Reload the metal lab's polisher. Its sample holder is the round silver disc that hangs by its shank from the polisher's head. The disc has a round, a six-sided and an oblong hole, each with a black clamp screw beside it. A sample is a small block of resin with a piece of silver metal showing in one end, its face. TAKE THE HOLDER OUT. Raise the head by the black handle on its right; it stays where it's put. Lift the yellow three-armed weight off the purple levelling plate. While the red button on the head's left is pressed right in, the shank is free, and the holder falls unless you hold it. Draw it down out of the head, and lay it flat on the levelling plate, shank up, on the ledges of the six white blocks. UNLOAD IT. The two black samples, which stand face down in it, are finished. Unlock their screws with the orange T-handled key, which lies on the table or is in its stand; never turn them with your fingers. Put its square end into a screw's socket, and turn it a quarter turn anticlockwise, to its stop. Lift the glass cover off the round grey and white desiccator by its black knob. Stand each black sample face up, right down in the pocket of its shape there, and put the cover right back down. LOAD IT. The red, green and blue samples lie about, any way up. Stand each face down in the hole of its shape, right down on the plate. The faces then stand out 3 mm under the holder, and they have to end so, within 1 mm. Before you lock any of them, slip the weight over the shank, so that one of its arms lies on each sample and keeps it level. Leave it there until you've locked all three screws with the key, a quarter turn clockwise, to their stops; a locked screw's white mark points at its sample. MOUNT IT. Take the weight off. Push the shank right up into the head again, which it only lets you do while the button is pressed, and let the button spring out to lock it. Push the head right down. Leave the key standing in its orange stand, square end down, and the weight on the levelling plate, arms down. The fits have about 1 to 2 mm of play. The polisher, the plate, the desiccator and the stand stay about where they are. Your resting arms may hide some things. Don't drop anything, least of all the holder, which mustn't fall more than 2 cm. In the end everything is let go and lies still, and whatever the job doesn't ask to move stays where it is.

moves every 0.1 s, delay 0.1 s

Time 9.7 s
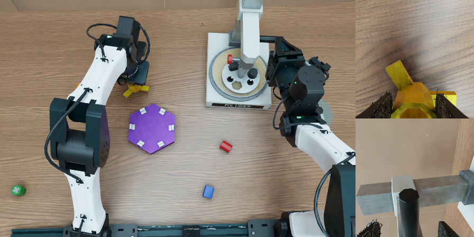C571 R566673358490514599500599486046 L469711350506598520599497484036

L495513499499501500490
L495516496
L494517494497501501490
L494516494497501501490
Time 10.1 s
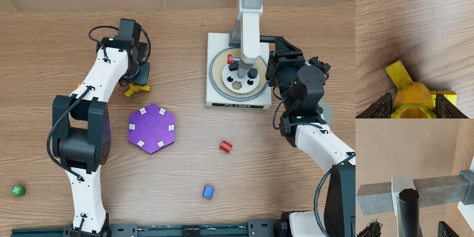C571 R566673358490514599500599486046 L470716350506598520599497483036

L494510495
L494509495
L494509495
L494509495
L494509494
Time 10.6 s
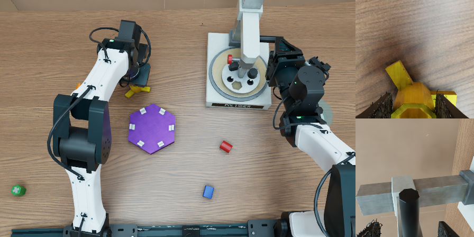C571 R566673358490514599500599486046 L470716351507598520598497483036

L494509494
L494509494
L494509494
R500501503 L495507496
R499501507 L497504497499500500490
R498503513 L498502499
R498503517 L500500500
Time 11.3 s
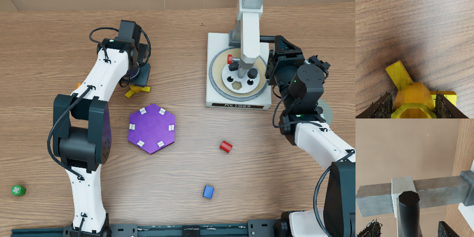C571 R565673360490514599500599486046 L470716351507598520598497483036

R499504516 L500500500500500500517
R499503514 L500500500500500500517
R499502509 L499500500500500500515
R499501506
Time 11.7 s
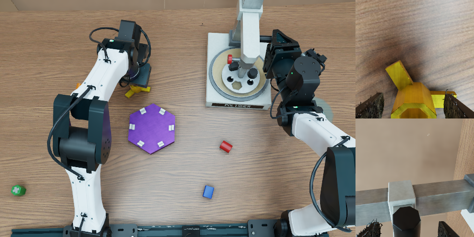C571 R564675365490514598500599486046 L470716351507598520598497483051

R501500503 L500483504503500500500
R501500501 L501467509506500499500
R501501500499501499460 L500455508506500499500
R501501500499501499460 L500446509506500499500
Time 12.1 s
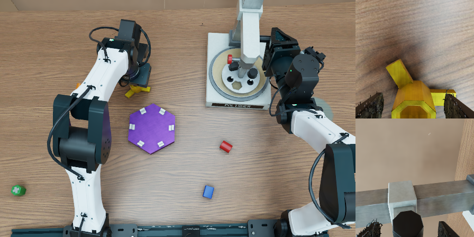C571 R564674366489514599500599486024 L470713351507598520598497483051

R501501500499500499477 L500459504503500500500
R501501500499500500482 L500474501502500500500
R501501500499500500482 L499483499
R501501500499501500482 L499485500
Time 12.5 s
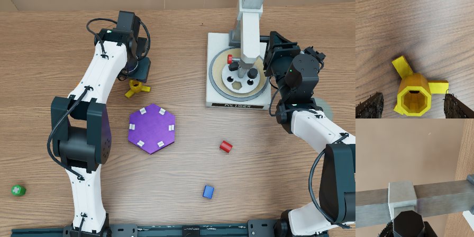C571 R564674366489513599500599486019 L470709351506598518598497483052

R502501500 L499485501
R502501500 L499484501
L499484501
L499484501
L499484501
L499485501
L499484502503500500500
L499485503503500500500
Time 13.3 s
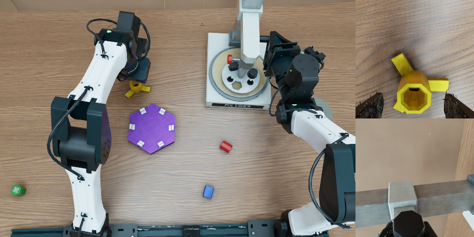C571 R564674366489513599500599486019 L469709350506598517598497483052

L499485503504500499500
L500485504504500499500
L500486504504500499500
L500486504504500499500
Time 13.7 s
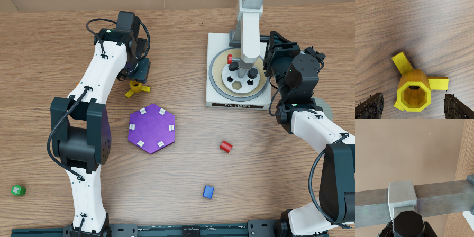C571 R564674366489513599500599486019 L469708350506598517598497483052

L500487504504500500500
L501487504504500499500
L500487504504500499500
L500486504504500500500
L500487504504500500500
L500487504504500499500
L500486504504500499500
L500486504504500500500
L500487504504500500500
L500487504504500499500
L500487504504500499500
L500487504504500500500
L500487504504500500500
R501497500500500500490 L500487504504500499500
R501492501501500500490 L500487504504500499500
R501480501504500500490 L500487504504500500500
R501468502507501500490 L501487504504500500500
R502454502510501500490 L500487504504500499500
R502440502514501500490 L499487504504500499500
R501426501517500501490 L500487504504500500500
R501414500521500501490 L500487504504500500500
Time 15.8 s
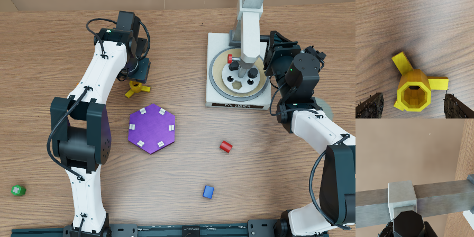C571 R564673366489514598500599486019 L469708350506598517598497483052

R501403498524500501490 L500487504504500499500
R502394497526501501490 L500487504504500499500
R502389495526501501490 L500487504504500499500
R502389494525501501490 L500487504504500500500
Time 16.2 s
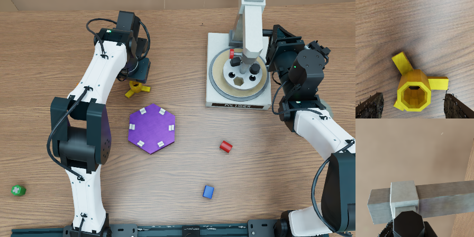C571 R564663366489508599500600492019 L469708350506598517598497483052

R502399493522500501490 L500487504504500500500
R501397492523500502490 L500488503503500500500
R501398492525500502490 L500491503
R501398491526501502490 L500491503
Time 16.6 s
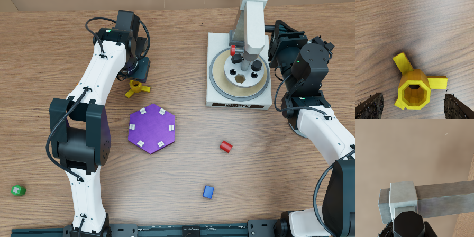C571 R564663366490512599501599488019 L470707350506598518598497483052

R501398491526501502490 L500492503
R501398491526501502490 L500491503
R501398491526500502490 L500492503
R500398491526500502490 L500492503
R500398491526500502490 L500492503
R501398491527500502490 L500491503
R501398491527500502490 L500491503
R501398491526500502490 L500492503
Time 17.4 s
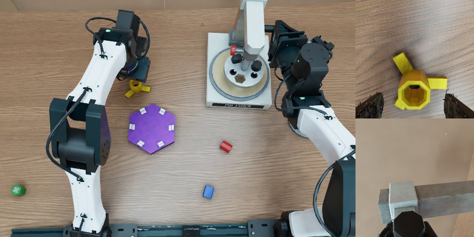C571 R564663366490512599501599488019 L470707350506598518598497483052

R501398491526501502490 L499493502
R501398491527501502490 L499493502
R501398491527501502490 L500493502
R501398491526500502490 L500493502
R500398491526500502490 L500493502
R500398491527500502490 L499493502
R501398491527500502490 L499493502
R501398491527500502490 L500494502
R501398491527500502490 L500494502
R501398491527501502490 L499495501
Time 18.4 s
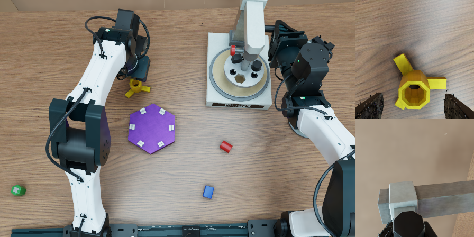C571 R564663366490512599501599488019 L470706351507598519598497483052

R501398491527501502490 L499495501
R501398491527501502490 L499496501
R501398491527500502490 L500496501
R500398491527500502490 L500496501
R500398491527500502490 L499496501
R501403492525500502490 L504493501503503497460
R501408492524500502490 L510490501505507495460
R501421493521500501490 L523481500509515488468
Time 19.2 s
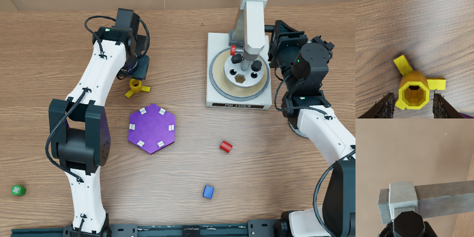C571 R564663366490512599501599488019 L470704352509597523598496481013

R501433494518500501490 L532478495511522483487
R501448496514500501490 L542474493514530479500
R501463497510500501490 L549472492516535476500
R501475498507500500490 L553470490517538474500
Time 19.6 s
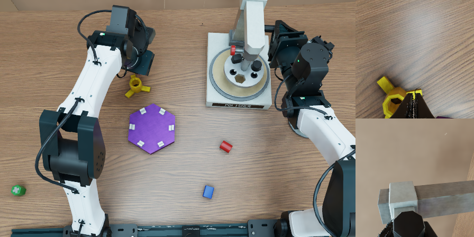C571 R564663366490512599501599488019 L480694354533587536589484457000

R501487499504500500490 L555469489517539473500
R501492500503500500490 L555468488517540473500
R501496500501500500490 L555467487518540472500
R501496500501500500532 L554464487520540471500
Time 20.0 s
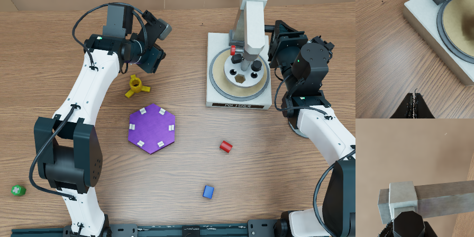C571 R564663366490512599501599488019 L494683354566566534562477425000

R501495500502500500532 L554464488520540471500
R501495500502500500524 L554465490520540471500
R501497500 L556471491519540471500
R502498493 L554487489514536475500
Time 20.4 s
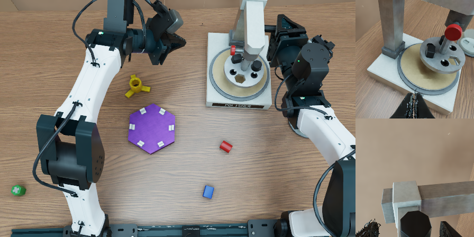C571 R564662366489511599501599489050 L508667355591537519525489404000

R503497487 L550498488511531479500
R504497472500500498500 L542513489505522485500
R506497456500500496500 L536524491501515490500
R504500449501499486500 L526531493495509495500
